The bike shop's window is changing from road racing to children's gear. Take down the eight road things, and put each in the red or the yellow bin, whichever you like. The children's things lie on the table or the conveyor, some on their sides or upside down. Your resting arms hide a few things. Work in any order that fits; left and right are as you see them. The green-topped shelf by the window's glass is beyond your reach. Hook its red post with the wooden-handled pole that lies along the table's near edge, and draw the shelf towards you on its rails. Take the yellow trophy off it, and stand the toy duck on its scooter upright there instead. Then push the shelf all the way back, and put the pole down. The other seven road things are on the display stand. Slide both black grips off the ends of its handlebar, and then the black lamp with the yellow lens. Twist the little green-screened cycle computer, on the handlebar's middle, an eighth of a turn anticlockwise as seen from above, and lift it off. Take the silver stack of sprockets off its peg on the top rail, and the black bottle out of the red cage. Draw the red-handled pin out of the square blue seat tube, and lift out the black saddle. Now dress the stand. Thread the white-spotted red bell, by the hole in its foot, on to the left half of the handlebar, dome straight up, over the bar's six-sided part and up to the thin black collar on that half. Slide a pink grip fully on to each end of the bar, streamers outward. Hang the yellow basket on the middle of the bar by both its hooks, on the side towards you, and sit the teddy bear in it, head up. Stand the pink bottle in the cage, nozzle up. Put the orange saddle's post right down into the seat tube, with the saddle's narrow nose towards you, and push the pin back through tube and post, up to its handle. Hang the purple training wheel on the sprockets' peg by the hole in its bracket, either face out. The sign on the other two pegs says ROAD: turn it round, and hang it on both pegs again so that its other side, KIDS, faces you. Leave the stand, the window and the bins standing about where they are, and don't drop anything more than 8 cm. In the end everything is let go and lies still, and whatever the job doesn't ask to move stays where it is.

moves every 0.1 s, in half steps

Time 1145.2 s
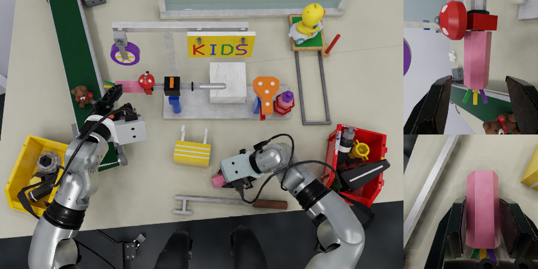C574 R509702279433571478467499595029e562658248 L456662319525548584500587451050e431653239

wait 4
R502480500
R502458500
R515442513506496498490
R521426529516492501490
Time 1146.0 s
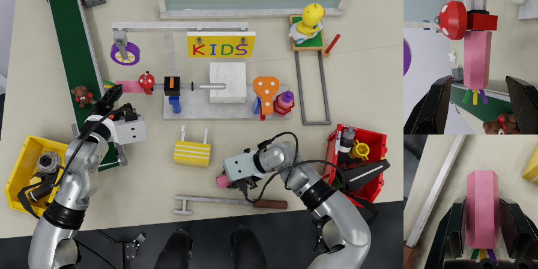C574 R512698279436573477467501595029e564655248 L456662319525548584500587451050e431653239

R524426553530490501490
R523426569542488502490
R502426578552486506490
R490426582558484507490
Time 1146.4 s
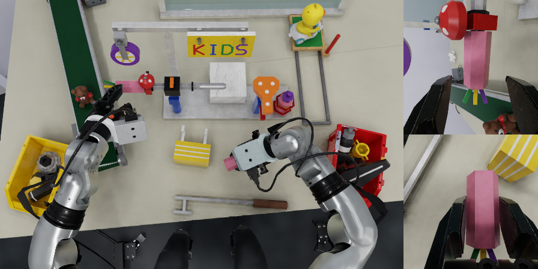C574 R516688289437577489462481590029e564650250 L456662319525548584500587451050e431653239

R475428575556482509490
R465430568556482511490
R465436560552482508490
R469438557552484504490e483476519
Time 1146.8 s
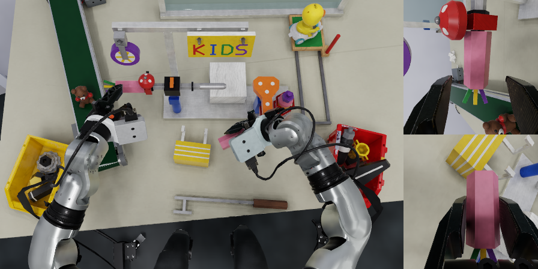C574 R512679300435576506455456577029e561648253 L456662319525548584500587451050e431653239

R483440559552488498490e485472517
R497446560550492494490
R527452571542506496490
R541452576536516500490
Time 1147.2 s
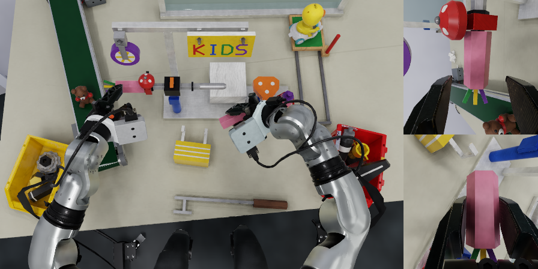C574 R514673311438575525453440564029e559645255 L456662319525548584500587451050e431653239

R543458570524526511490
R535462564515528519490
R522466551509526526490
R512472543507522528490
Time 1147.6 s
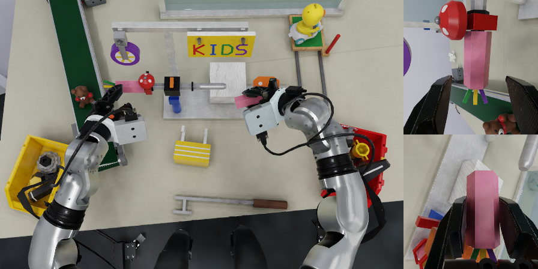C574 R522671321439568540469433568029e558644255 L456662319525548584500587451050e431653239

R503472532505518530490
R495476528503514530490
R493476524503512528490
R491476522503512528490
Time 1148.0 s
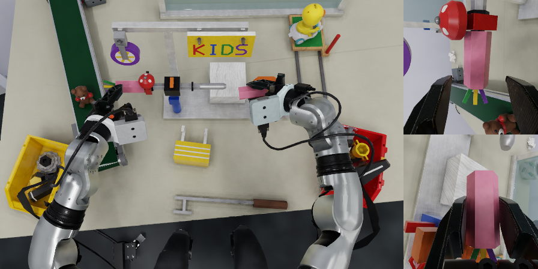C574 R523670325434559546487430570029e557646256 L456662319525548584500587451050e431653239

R491480518503510524490
R491482518501510524490
R485484511501506518490
R480486507501502512490
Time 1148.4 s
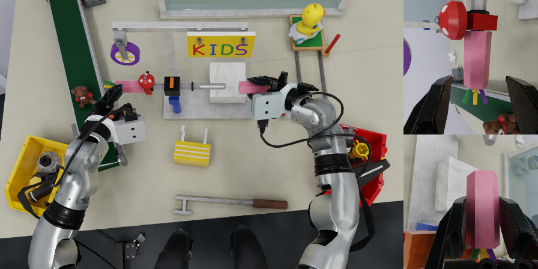C574 R523669327432553550499430571029e556647256 L456662319525548584500587451050e431653239

R474486503504498506490
R470486503504496504490
R472486501504496504490
R478488499
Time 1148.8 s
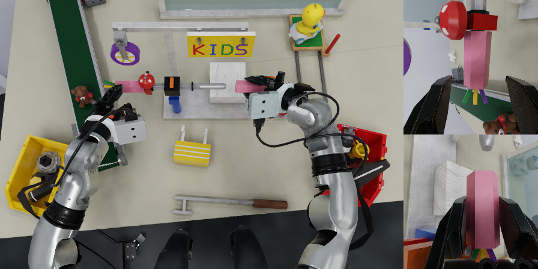C574 R521669327431552551501430571029e556648256 L456662319525548584500587451050e431653239

R482486499504496502490
R486486499
R488488499
R488486499
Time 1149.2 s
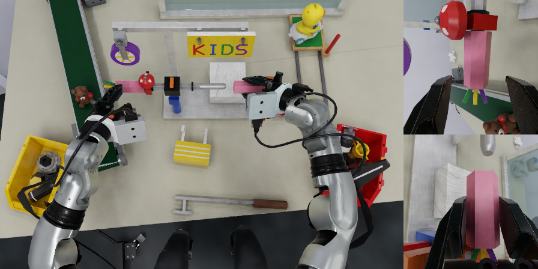C574 R520669327431552551500430571029e556648256 L456662319525548584500587451050e431653239

R490488502
R492488502
R494488502
R496492502
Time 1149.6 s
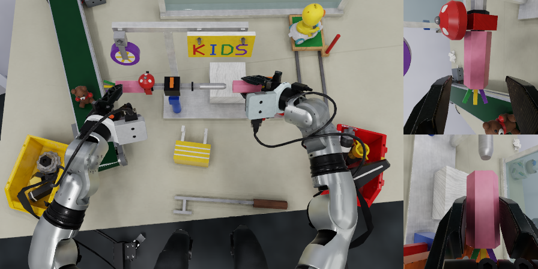C574 R520668327430551551500429571029e556648257 L456662319525548584500587451050e431653239

R496494500
R498496500
hold
hold
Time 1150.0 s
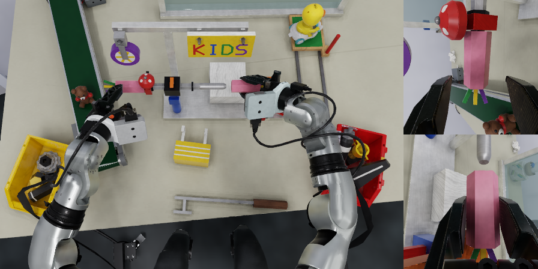C574 R519668327430550550500429570029e556648257 L456662319525548584500587451050e431653239

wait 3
R496498500
R492496498
R488496497
R490496498
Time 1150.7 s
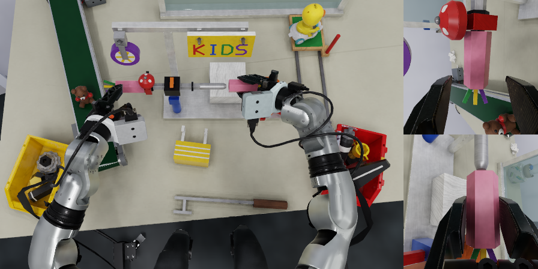C574 R517667327430550551500429570029e556648257 L456662319525548584500587451050e431653239

R496500498
R492502498
R492502500
R494506500
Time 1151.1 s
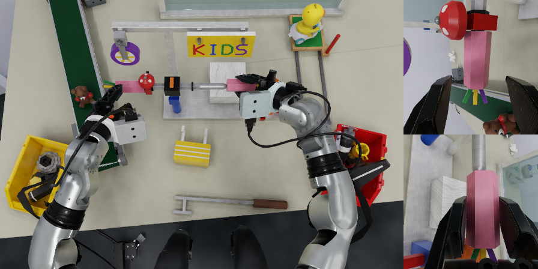C574 R516666327430550551501429570029e556648257 L456662319525548584500587451050e431653239

R492506498
R488504497
R488506497
R486506497
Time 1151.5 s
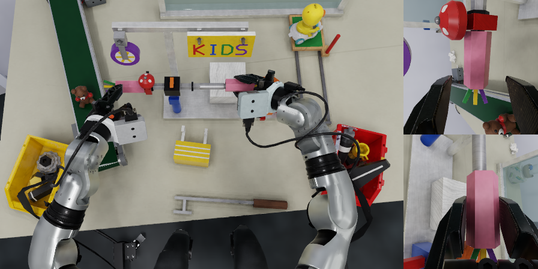C574 R515667327430550551501429570029e555648257 L456662319525548584500587451050e431653239

R488504497
R490502500
R492502500
R494502500
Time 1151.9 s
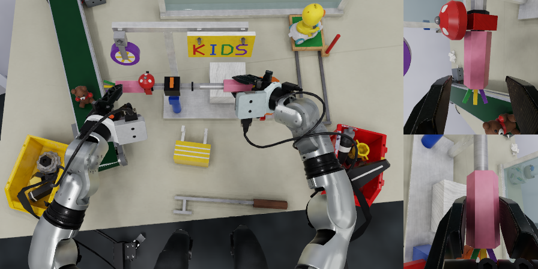C574 R514667327430550551501429571029e555648257 L456662319525548584500587451050e431653239

R496500500
R496500500
hold
hold
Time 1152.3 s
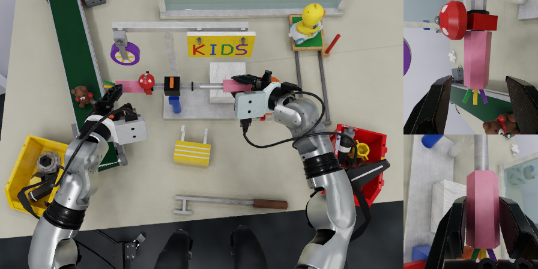C574 R514667327430550551500429571029e555648257 L456662319525548584500587451050e431653239

hold
hold
R490500500500498502490
R482500499500498504490
R472500499
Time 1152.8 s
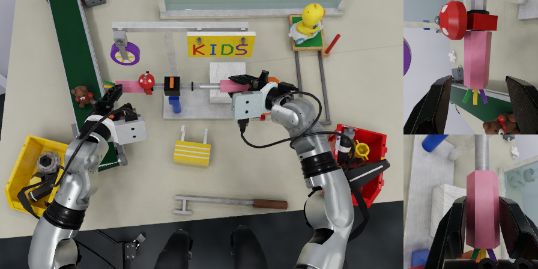C574 R512667327429549550500429570029e554648257 L456662319525548584500587451050e431653239

R468500499
R464500498
R468500501
R474500499
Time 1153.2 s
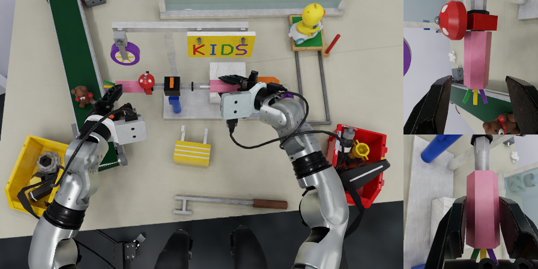C574 R506667327429549550501429570029e552649258 L456662319525548584500587451050e431653239

R478500499
R482500499
R482500499
R488500499
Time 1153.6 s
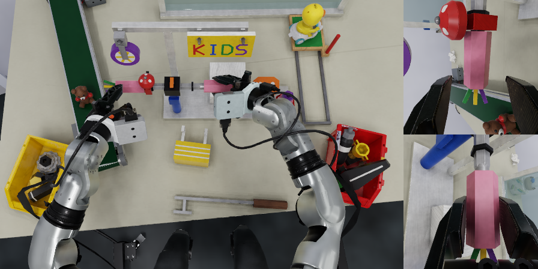C574 R503667327429549550501429571029e551649259 L456662319525548584500587451050e431653239

R486500499
R484500499
R486498499
R492500500
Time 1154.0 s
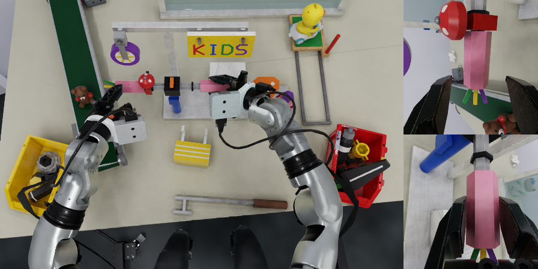C574 R502667327429549550501429571029e550649259 L456662319525548584500587451050e431653239

R494500498
R494498498
R494498498
R496500498
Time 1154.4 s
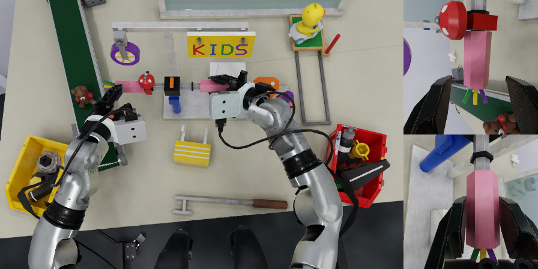C574 R502667327429549551501429571029e550649259 L456662319525548584500587451050e431653239

R496500498
R496498498
R496498498
R496500498
R496500498
R496500498
hold
hold
R500498498
R502498498
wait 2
R502498498500500500521
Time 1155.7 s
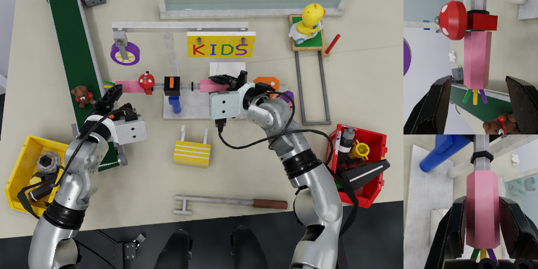C574 R501667327429549550501429570032e550649259 L456662319525548584500587451050e431653239

R502498498500500500521
R506502502498502500515
R512504505498506500500
R512504505
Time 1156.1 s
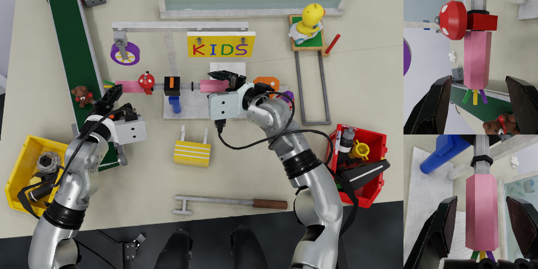C574 R501667327429549550500429570049e550649259 L456662319525548584500587451050e431653239

R506502502
R506502502
R506502502
hold
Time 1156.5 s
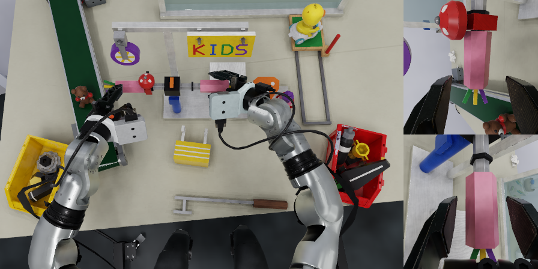C574 R501667327429549551501429570049e550649259 L456662319525548584500587451050e431653239

hold
hold
R512492491
R525482479
R536472464500496500500
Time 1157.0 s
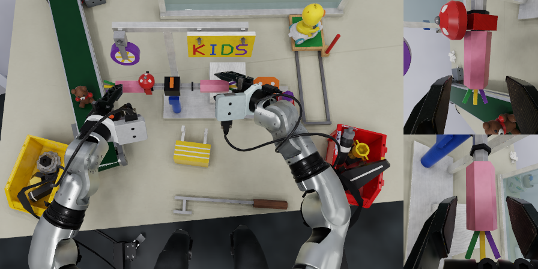C574 R506665325430549552502429570049e554648257 L456662319525548584500587451050e431653239

R532468451498490500500
R519484435492478502500
R504502420488468501500
R490530417476470507507
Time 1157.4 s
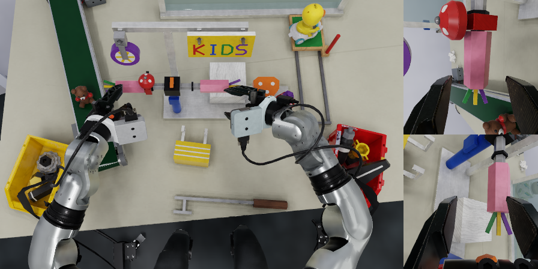C574 R510665314425552540493434574050e562648252 L456662319525548584500587451050e431653239

R489546427468478509507
R490568452466492496513
R497582470471502483510
R501590472473504473512
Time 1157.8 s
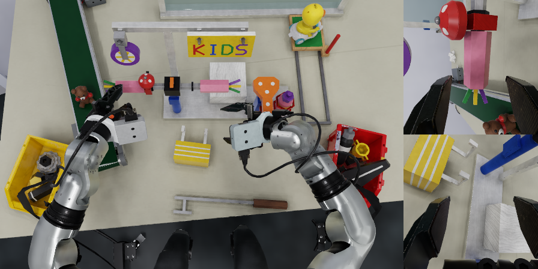C574 R509676306425561526488449585065e563650250 L456662319525548584500587451050e431653239

R502590466475502469508
R502574462471504483500
R500560460466508498500
R496542462463512514500
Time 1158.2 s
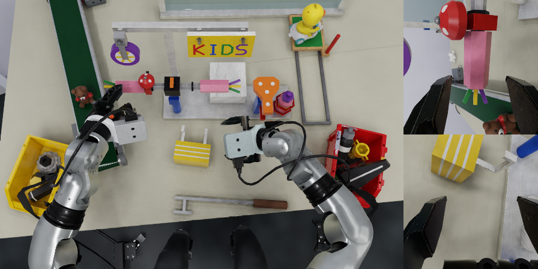C574 R510688300431570518488465593071e563652249 L456662319525548584500587451050e431653239

R488532463463512522500
R483522469467512527500
R481518475469514529500
R481514483471516529500
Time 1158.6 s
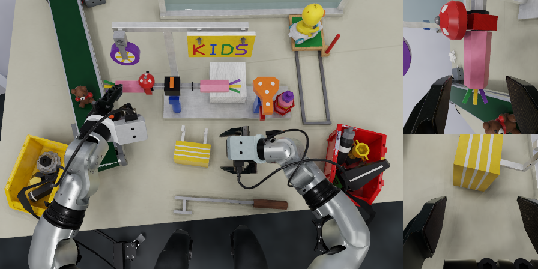C574 R508692294423563510500484599071e563656247 L456662319525548584500587451050e431653239

R478510489475518529500
R480508493477518527500
R482510493479518525500
R486504495487510515500
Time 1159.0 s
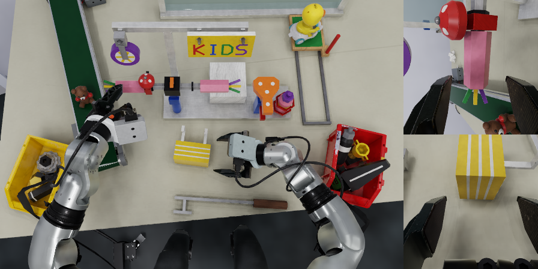C574 R505694293415552512512498599071e563660246 L456662319525548584500587451050e431653239

R492502498494504508500
R494500498
R494500498
R494500498
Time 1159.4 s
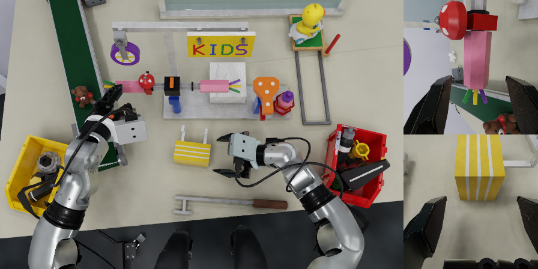C574 R505694293415551512513499599071e563661246 L456662319525548584500587451050e431653239

R494500498
R496500498
hold
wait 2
R484508499
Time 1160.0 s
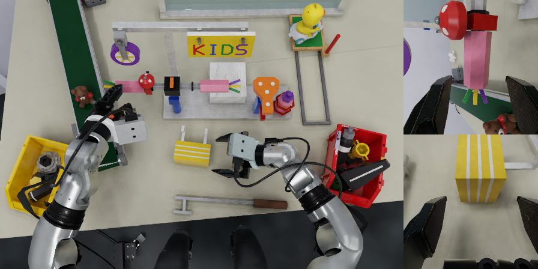C574 R504694293414550512513500599071e562661246 L456662319525548584500587451050e431653239

R474516501
R478516501
R484518503
R484516503
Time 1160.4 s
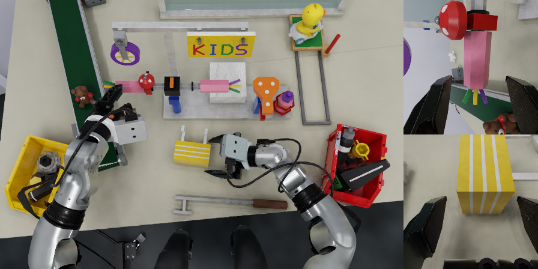C574 R500696293413549511513501599071e560663247 L456662319525548584500587451050e431653239

R482516503
R492514502
R494512504
R490512504
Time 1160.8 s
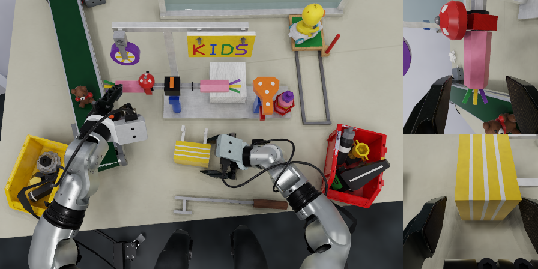C574 R497697293414549511513501599071e558664247 L456662319525548584500587451050e431653239

R486512503
R488512503
R492510502
R498508502502500496466
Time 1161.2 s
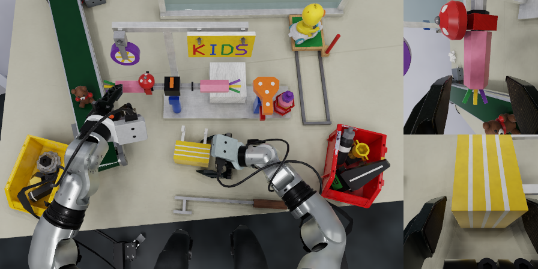C574 R495699293414549511514501599065e556664248 L456662319525548584500587451050e431653239

R500504500502500496465
R500504500502498496478
R500504500500498496491
R500504500500498496491
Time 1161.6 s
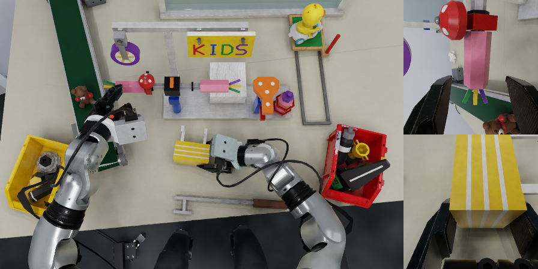C574 R495699294414550511513500599046e556664248 L456662319525548584500587451050e431653239

R500504498500500498491
hold
hold
hold
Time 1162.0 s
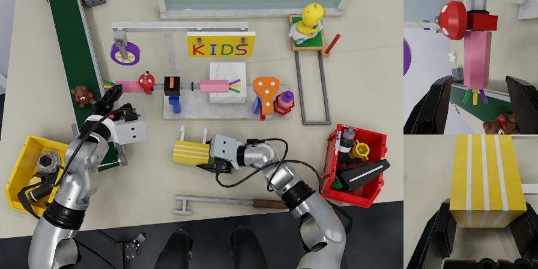C574 R495699294414550512513500599046e556664248 L456662319525548584500587451050e431653239

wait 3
L506500494497500486500
L513502489493502474500
L519500485490502459500
L523498483490504455500
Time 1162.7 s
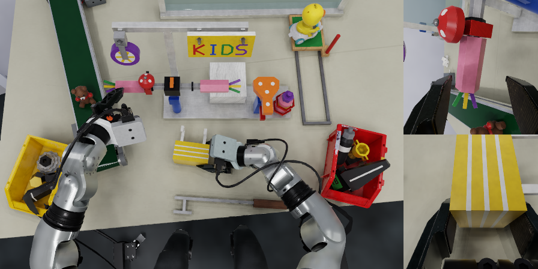C574 R495699293414550512513500599046e556664248 L458663318533547582513584447050e431655238

L523496483488504453500
L523496481488506453500
L523496481488506453500
L521498481488506453500
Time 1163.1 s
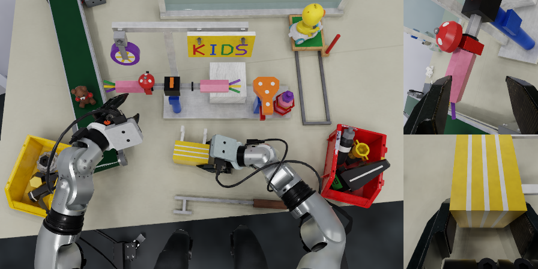C574 R495699293414550512513500599046e556664248 L462663314547542578533573440050e432658236

L521500479486506451500
L521498479486506451500
L521496477486506449500
L521498477486508449500
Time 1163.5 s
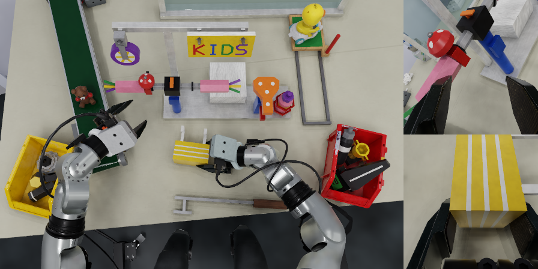C574 R495699293414550512513500599046e556664248 L465664311560533573551555434050e433663234

L521500475484508447506
L521498475484510447506
L521496471484510445505
L521498471485510443500
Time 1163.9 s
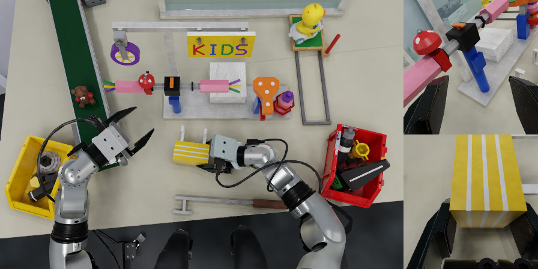C574 R495699293414550512513500599046e556664248 L468665307571519568562530427056e435668231

L522498467483510439500
L522496465483512435500
L522494463483514433500
L522494463483514433500
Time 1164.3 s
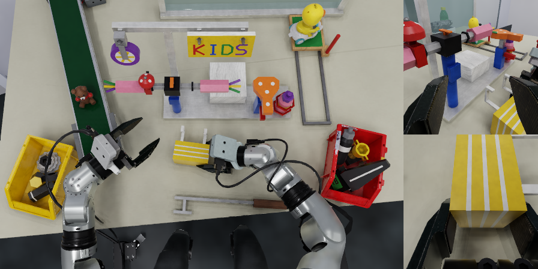C574 R495699293414550512513500599046e556664248 L471665301577497564564498423056e439674227

L520494465485514437500
L518496467485512441500
R500478500 L515494469486512447500
R500456500 L515496469488512451500
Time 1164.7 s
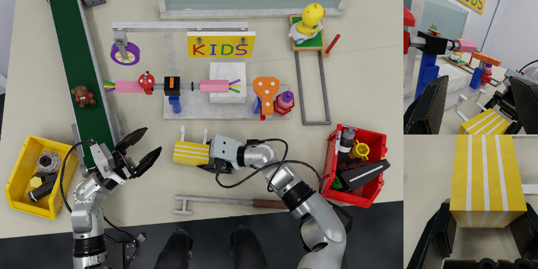C574 R496699293415552511514501599046e557664248 L473665296575476562555470422056e444679222

R502440498494502510490 L517494471490512455500e533524483
R500426500489504524490 L517496471490512455500
R498418498484506537490 L515494471492512456500
R504422494478508541490 L515494469492514456500
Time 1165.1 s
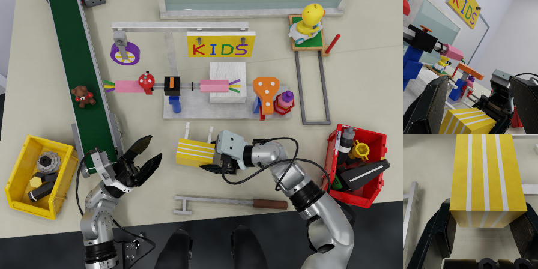C574 R497691291411544509517513598046e559662247 L474665292569461561541453422056e450682219

R504424490478508547490 L517492471492514454500
R502422490480506549490 L515494471492514454500
R500422494482506549490 L517494473492514454500
R498424496484506547490 L515494475492512456500
